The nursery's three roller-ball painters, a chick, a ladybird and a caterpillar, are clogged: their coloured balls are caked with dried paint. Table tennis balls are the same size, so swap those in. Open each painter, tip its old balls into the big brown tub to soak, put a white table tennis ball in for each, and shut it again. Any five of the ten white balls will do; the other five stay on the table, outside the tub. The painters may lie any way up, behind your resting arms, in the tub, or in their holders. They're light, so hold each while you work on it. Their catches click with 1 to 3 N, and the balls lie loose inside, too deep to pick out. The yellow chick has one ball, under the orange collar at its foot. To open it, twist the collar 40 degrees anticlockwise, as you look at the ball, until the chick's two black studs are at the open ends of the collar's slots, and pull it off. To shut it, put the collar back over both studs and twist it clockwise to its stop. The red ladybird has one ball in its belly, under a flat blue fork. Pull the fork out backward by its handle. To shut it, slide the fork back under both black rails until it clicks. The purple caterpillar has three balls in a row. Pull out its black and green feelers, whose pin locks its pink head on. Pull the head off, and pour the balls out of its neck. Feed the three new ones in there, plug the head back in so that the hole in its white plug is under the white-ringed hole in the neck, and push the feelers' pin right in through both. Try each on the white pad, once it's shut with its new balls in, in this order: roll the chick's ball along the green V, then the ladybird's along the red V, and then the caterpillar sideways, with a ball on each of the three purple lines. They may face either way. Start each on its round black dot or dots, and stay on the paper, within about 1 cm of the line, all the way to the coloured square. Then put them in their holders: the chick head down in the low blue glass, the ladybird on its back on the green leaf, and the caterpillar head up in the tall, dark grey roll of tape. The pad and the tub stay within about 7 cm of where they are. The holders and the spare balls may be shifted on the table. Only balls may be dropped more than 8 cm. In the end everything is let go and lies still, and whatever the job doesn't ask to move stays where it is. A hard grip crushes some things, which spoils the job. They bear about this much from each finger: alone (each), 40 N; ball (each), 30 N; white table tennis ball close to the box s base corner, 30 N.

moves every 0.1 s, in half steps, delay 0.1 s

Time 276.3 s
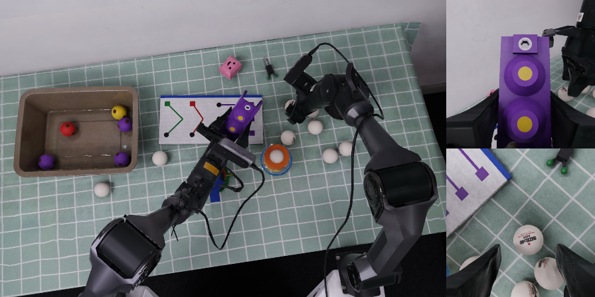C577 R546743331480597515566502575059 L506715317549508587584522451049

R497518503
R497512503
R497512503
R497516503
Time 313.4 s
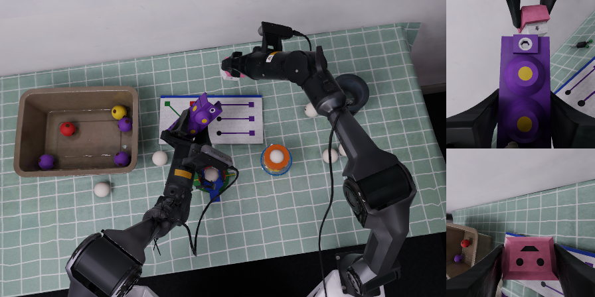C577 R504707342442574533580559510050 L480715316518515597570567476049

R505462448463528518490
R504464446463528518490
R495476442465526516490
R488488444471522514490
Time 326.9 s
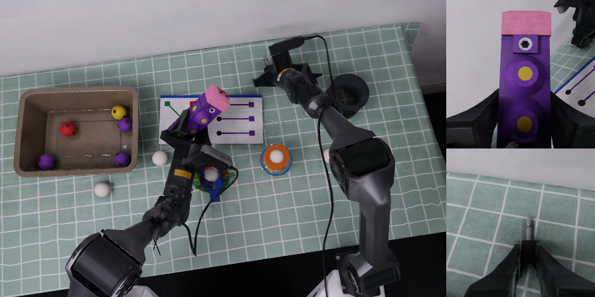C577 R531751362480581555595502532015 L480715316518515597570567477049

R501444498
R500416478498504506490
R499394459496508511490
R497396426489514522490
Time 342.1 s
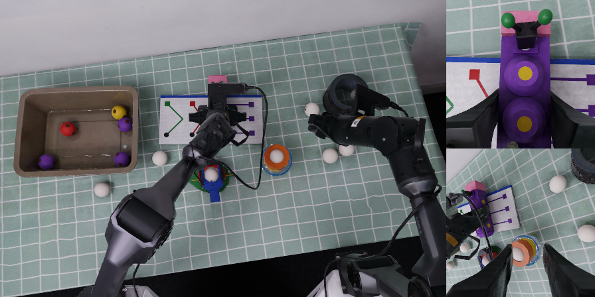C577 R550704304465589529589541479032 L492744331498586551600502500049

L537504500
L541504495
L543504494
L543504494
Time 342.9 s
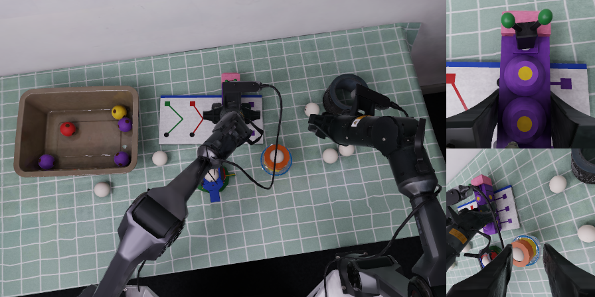C577 R550704304465589529589541479032 L502744332498586552600502500049

L542504491
L543504489
L543504489
L543504489
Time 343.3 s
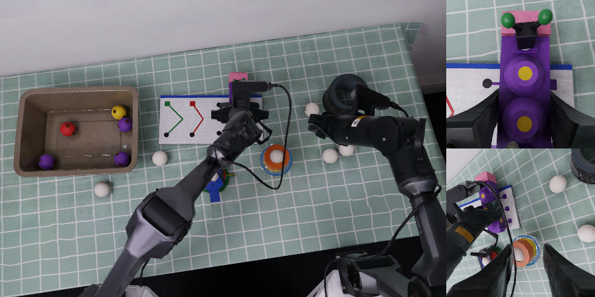C577 R550704304465589529589541479032 L507744332498585552600503500049

L543504489
L543504489
L537504489
L530504488
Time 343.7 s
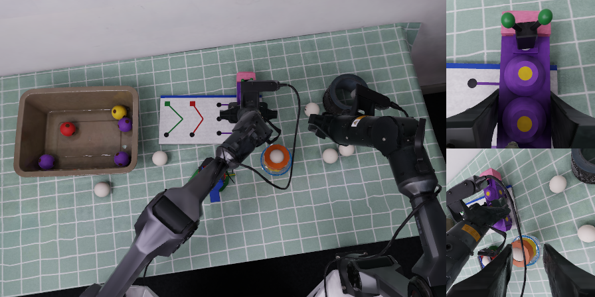C577 R550704304465589529589541479032 L512744332497585552600503501049

L524504488
L520504488
L517500490
L515494489
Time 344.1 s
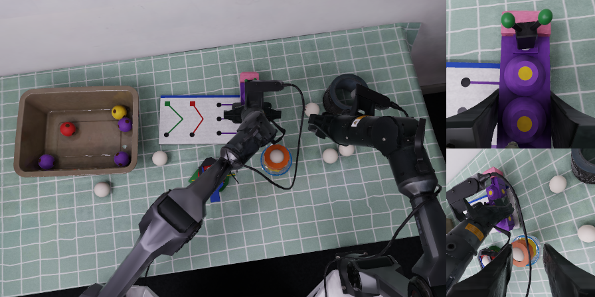C577 R550704304465589529589541479032 L514744332497585552600503501049

L511472489
L506450491
L507454494
L509464495
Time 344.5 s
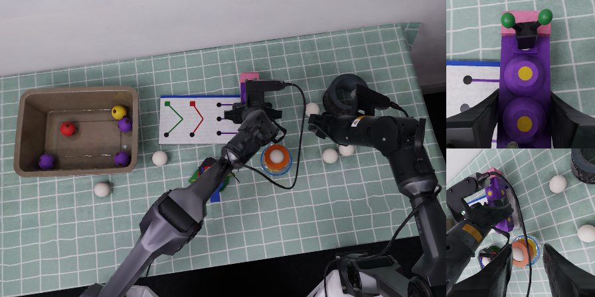C577 R550704304465589529589541479032 L514741331496586550600504501049

L510472496502502494490
L510478496502502494490
L512480496502502494490
L513480499502502494490
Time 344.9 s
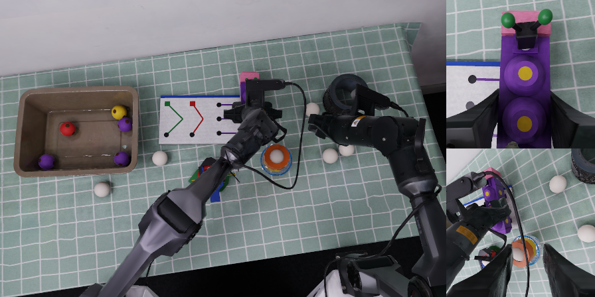C577 R550704304465589529589541479032 L513740331496587550600504501049

L513484499502502494490
L511486500
L508490501
L504496501
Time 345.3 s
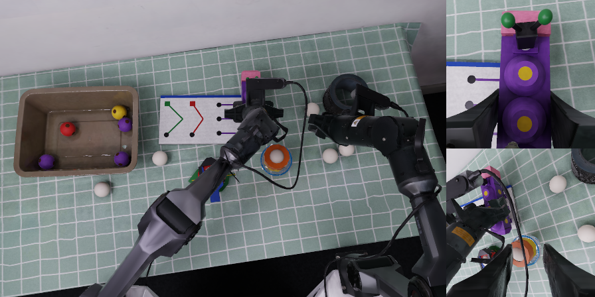C577 R550704304465589529589541479032 L514738331498586551600502500049

hold
hold
hold
hold
R495498502501496503528 L474500507504494506490
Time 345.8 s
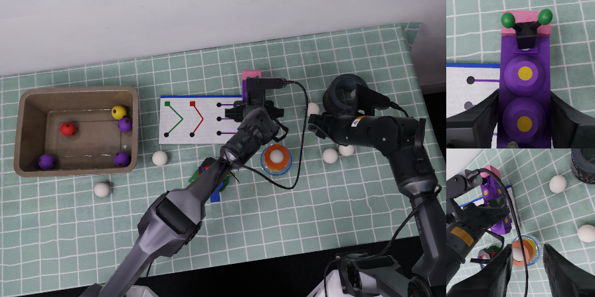C577 R550704304465589529589541479032 L514738331499586551600501500049

R491494505504492506528 L445500513509486510490
R488492508508488507515 L420498518514482514490
R486492509507486509500 L408498521517482516490
R485490511509486510500 L402496525517484516490
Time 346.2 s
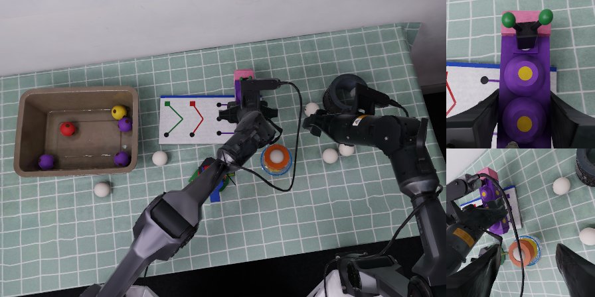C577 R549703304462587530589544485060 L506737332491583555600507506049

R484490513508486512500 L399492520518488514490
R483490515510486513500 L400490514516492513490
R483492515508486512500 L410490509515496510490
R483490517510486513500 L412492499514504508490
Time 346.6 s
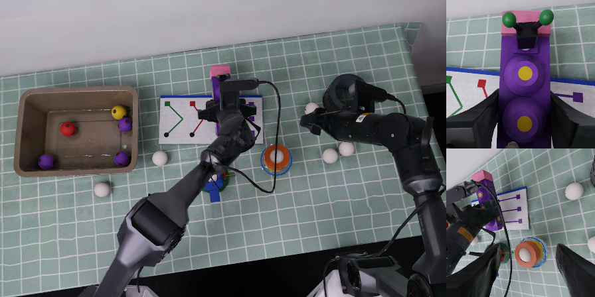C577 R547701306455583531587549495060 L492735334483577562599512511049

R482486519512484513500 L412494489512512507490
R485490516511486511500 L434498489509510504490
R484488517512486513500 L441500476504520500490
R482486519512484513500 L445502461501530496490
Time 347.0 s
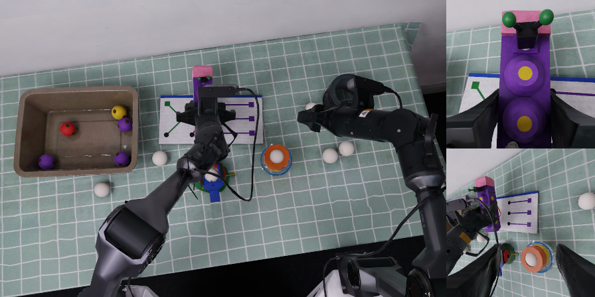C577 R545699309448578533584554505060 L481734331488573567599513504049

R481484520515480517500 L455502452499538491490
R479482520515478517500 L468500451500540489490
R479482520515478517500 L488492454501542487490
R477480519515478517500 L504488458503544486490
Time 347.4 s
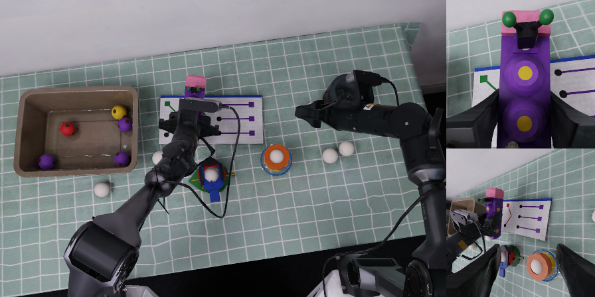C577 R542696312438571534578559518060 L476732323509573568598505482049

R479480520517480517500 L513478467510544487490
R477478519517480517500 L519474473512540485490
R478478522517480517500 L524466484517538485490
R478478522517480517500 L527460491520538487490
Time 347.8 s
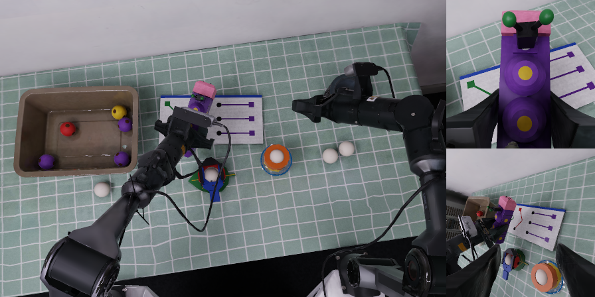C577 R539693316429563533571563532060 L480727318532567567591498459049

R474482522519480518500 L528456500526536489490
R467484523519480518500 L528452505529534488490
R457498526515484517500 L526450510530532488490
R449510525510488513500 L527450513532530489490
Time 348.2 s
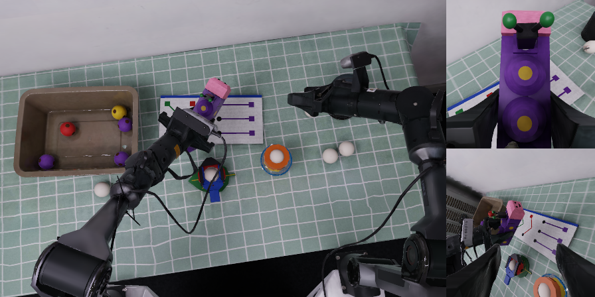C577 R536691320421553531562564545060 L485718319551553568580500440049

R444520523505492509500 L528452517534526490490
R445524525504498506500 L530452523536526491490
R466518521 L532464528536526491490
R483510515 L531472530536526491490
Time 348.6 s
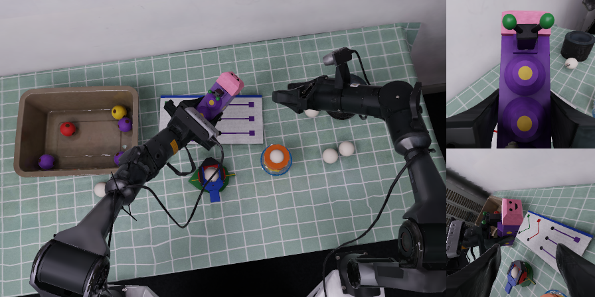C577 R527694323419550529558565549060 L491708321565535567569510428049

R493504508 L538490528533528494490
R496504505 L541502527532528495490
R496504505 L528510517519518495490
R499504504 L522524509512516498490
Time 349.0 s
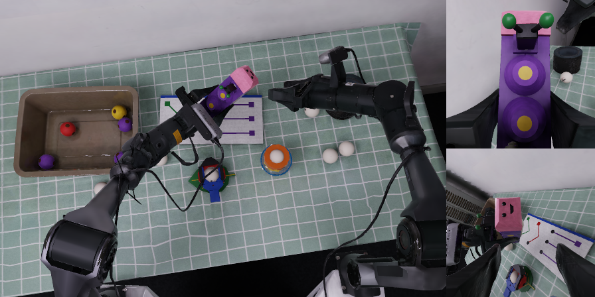C577 R527694324419550530558565549060 L499706325576521561557522421049

L519532506504514500490
L520534504504512500490
L516532502502510501490
L514528501502510501490
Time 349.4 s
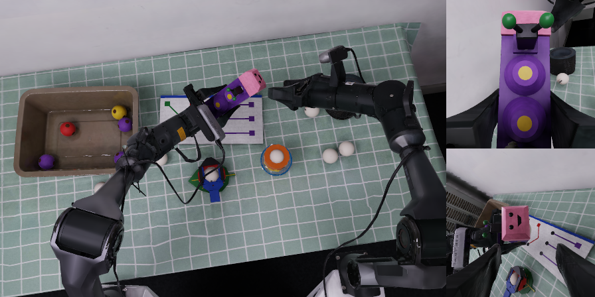C577 R527694324418549530558565549060 L502709326580518557552525418049

L513526501500510500490
L513526499501508498490
L513526499501508498490
L513526499500508500490
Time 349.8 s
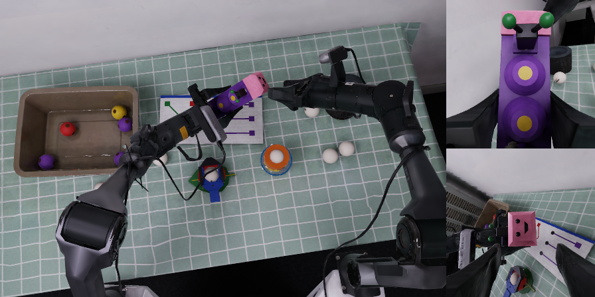C577 R527694324418549530558566549060 L504711326583517553548527417049

L508522501
L504518500
L503516499
L503514499
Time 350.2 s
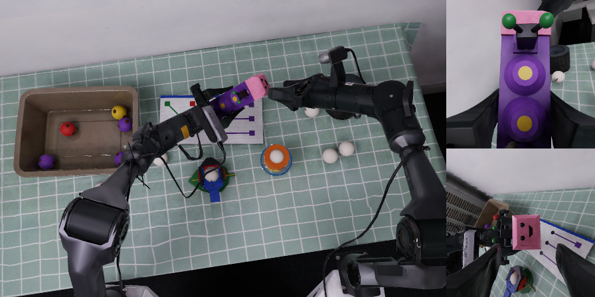C577 R527695324418549530558566549060 L505712326584517552546528416049

L501514498
L501514498
L500512500
L500508500
L500504500
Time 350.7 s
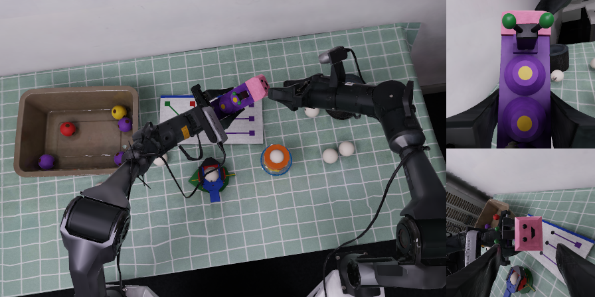C577 R527695324418549530558566549060 L505714326584518551546527415049

hold
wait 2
R485510505
R472520510
R464524514
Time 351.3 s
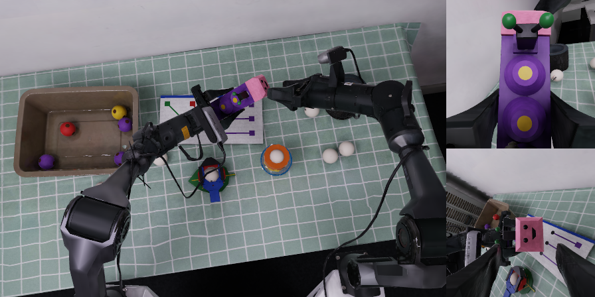C577 R525696324418549530558566549060 L505714326584518551546527415049

R466522515
R471516514
R481508510
R486502509
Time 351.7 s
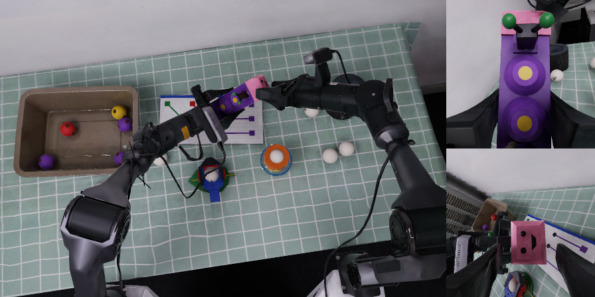C577 R520700326419550529558566548060 L505714326584518551546527415049

R486500509
R485500511
R483500510
R485498511
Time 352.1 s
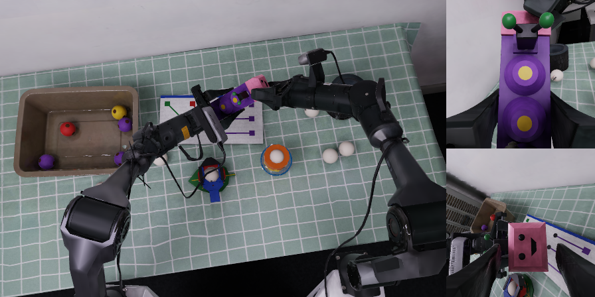C577 R518702326419550529558566547060 L505714326584518551546527415049

R485496511
R489492511
R494490510
R497488507
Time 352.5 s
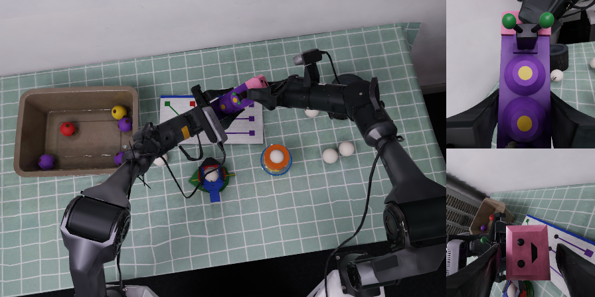C577 R516703327419550529558566547060 L505714326584518551546527415049

R497488507
R497488507
R498488506
R498490506
R499494504
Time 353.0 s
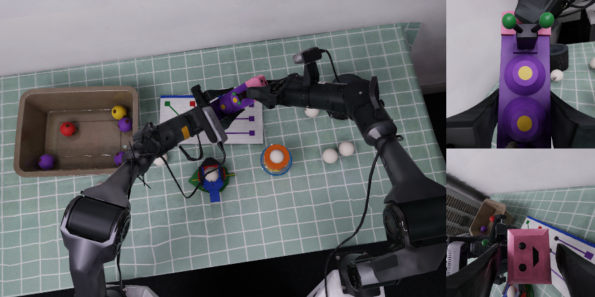C577 R516702328419550530558566548060 L505714326584518551546527415049

R499496502
hold
hold
hold
R500500500500500500490
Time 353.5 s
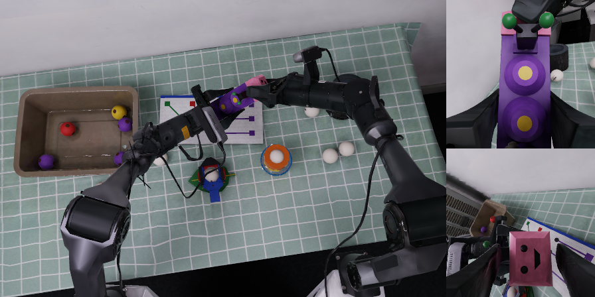C577 R516702328419550530558566549060 L505714326584518551546527415049

R500500500500500500490
R500500500500500500481
R500500500500500500481
R500500500500500500481
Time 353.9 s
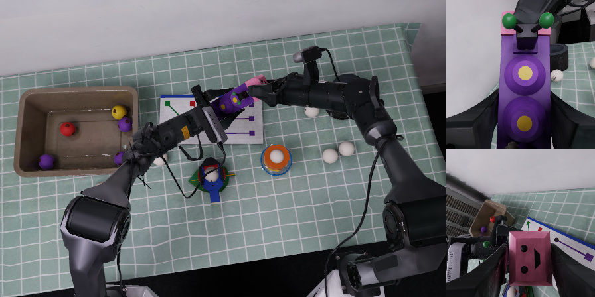C577 R516702328419550530558566549040 L505714326584518551546527415049

R500500500500500500481
R500500500500500500490
R500500500500500500490
R500500500500500500490
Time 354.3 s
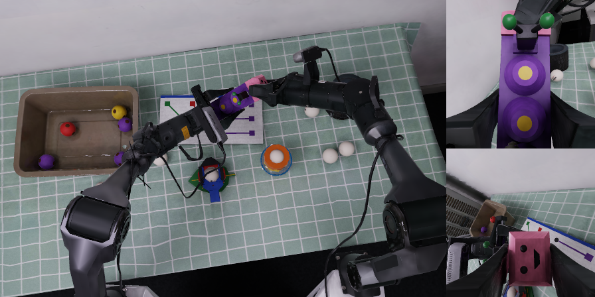C577 R516702328419550530558566549040 L505714326584518551546527415049

hold
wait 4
L500500500500500500517
L500500500500500500517
L500500500500500500511
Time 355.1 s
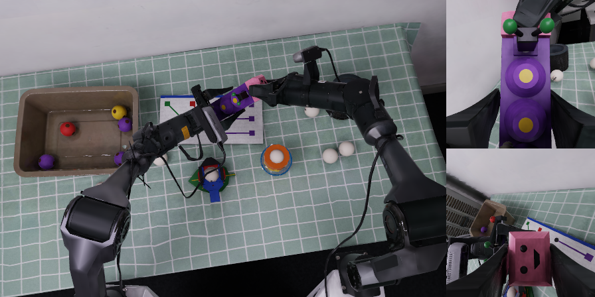C577 R516702328419550530558565548040 L505713326584517551546527415064

hold
L475500488
L449496476
L432492464
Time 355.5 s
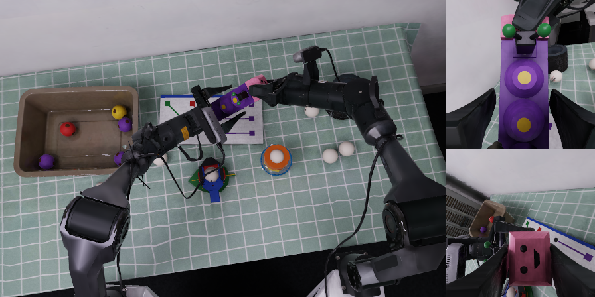C577 R516702328419550530558565548040 L503713324584517551546526415065

L426490460
R515486506495502496490 L450494469
R532472513491504490490 L473498481
R551458518489510485490 L491502490
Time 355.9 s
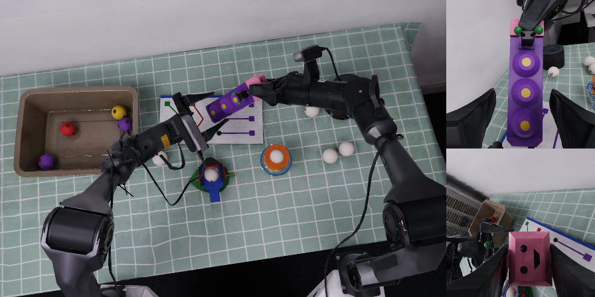C577 R517701329420552530560565547040 L494711320584516551547526415065

R567452520486514481490 L494504493
R566456518488516480490 L496506494
R569454517490518481490 L495506496
R571452515492522482490 L497504497
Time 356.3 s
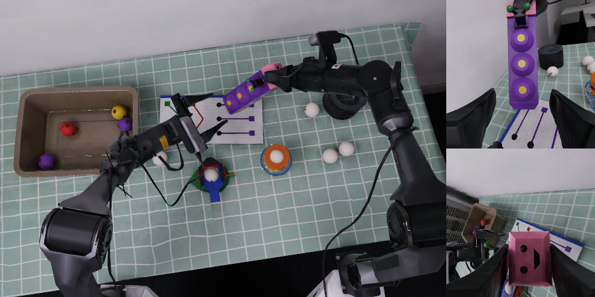C577 R527694333428561533570561538040 L493711319584517551546526415065

R577448518493524480490 L496502499
R581448519496526479490
R583450518498528478490
R580454517499528480490
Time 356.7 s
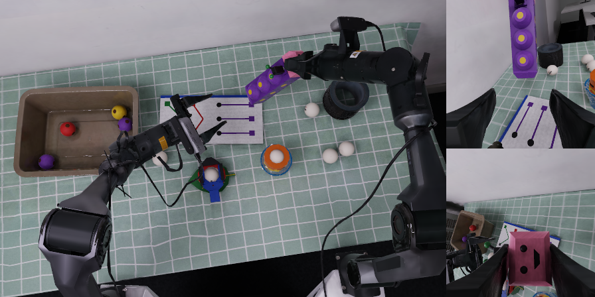C577 R538686337440570539580554527040 L493711319584517551546527415065

R585462514503528477490
R592470513504528474490
R580478510505524476490
R585490508505522472490
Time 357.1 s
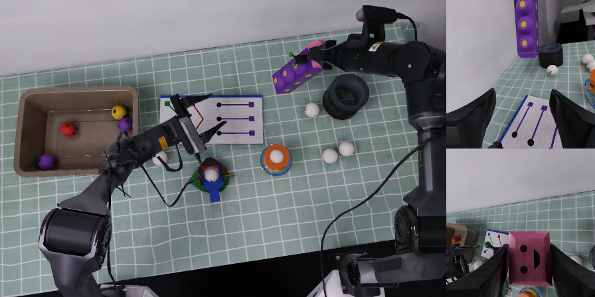C577 R551682339455577546589542516040 L493711319584517551546527415065

R590502508504520467490
R578504505503516471490
R580512504502516468490
R577514501502514468490
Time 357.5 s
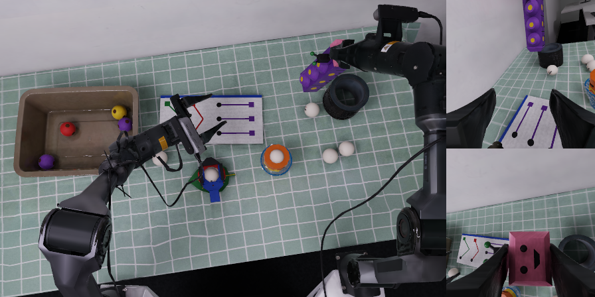C577 R562684339471583549596528509040 L493711319584517551546527415065

R575516500503512471490
R556510501504510480490
R549510500503508482490
R543508500503506482490
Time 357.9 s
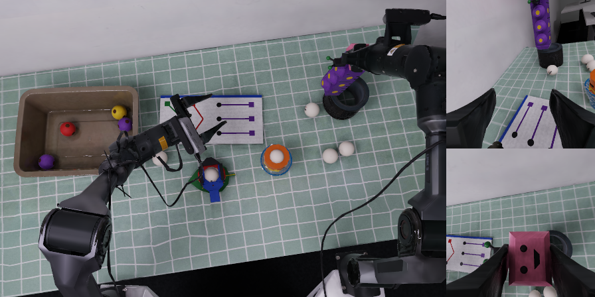C577 R570687338483586548599516506040 L493711319584517551546527415065

R543506500503506482490
R540504501504506484490
R536502501503506486490
R533502503504506489490
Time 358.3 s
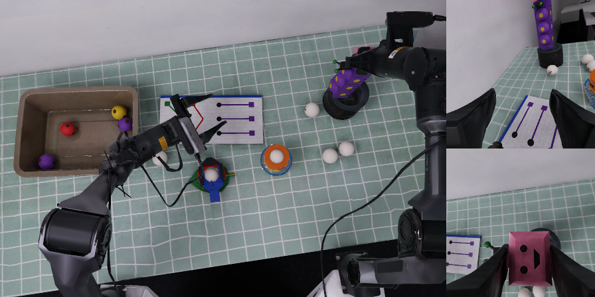C577 R575689338490588547600509505040 L493711319584517551546527415065

R532500502504504489490
R532502502504504489490
R532500502504504489490
R525498501504504489490
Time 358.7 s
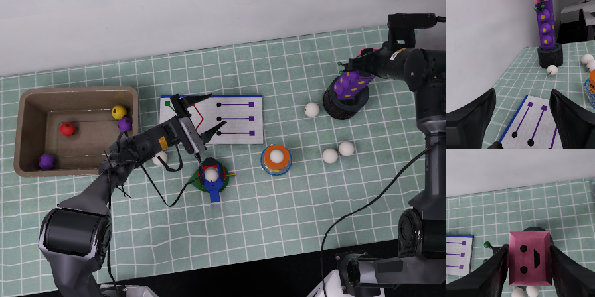C577 R577691338494588547600505504040 L493711319584517551546527415065

R521494502506504491490
R516492502504504495490
R512492503506502496490
R512492503506502496490
